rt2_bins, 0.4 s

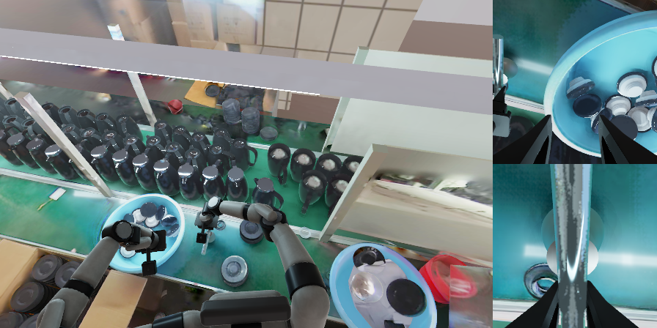R 416 156 75, -1 -2 -100, 20 98 -2, 19. L 272 318 273, 18 1 -98, -8 100 0, 35. Camera -65 -4 1173, 62 -3 -79, -6 -100 -1

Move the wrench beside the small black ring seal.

0 128 129 117 127 128 131 255 128 128 128 128 128 128 152
